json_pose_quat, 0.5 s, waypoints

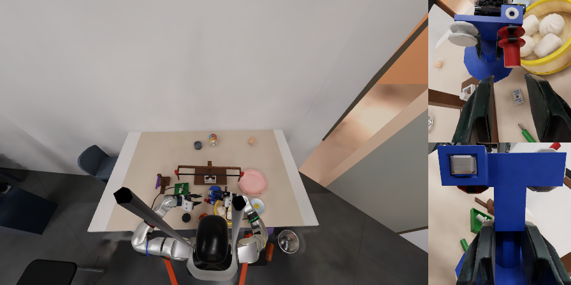R 278 16 163, 14 99 -1, 74 -10 66, 20. L 234 85 184, 24 -88 -42, -78 8 -62, 27. Camera -71 -6 1077, 63 2 -78, 3 -100 0
{"right": {"position": [0.278, 0.016, 0.163], "rotation": [0.242, -0.337, -0.625, -0.661], "gripper": 0.020}, "left": {"position": [0.234, 0.085, 0.184], "rotation": [0.148, 0.436, -0.720, 0.519], "gripper": 0.027}}

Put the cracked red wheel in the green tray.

{"right": {"position": [0.278, 0.016, 0.164], "rotation": [0.243, -0.338, -0.623, -0.662], "gripper": 0.000}, "left": {"position": [0.234, 0.083, 0.193], "rotation": [0.141, 0.417, -0.729, 0.524], "gripper": 0.028}}
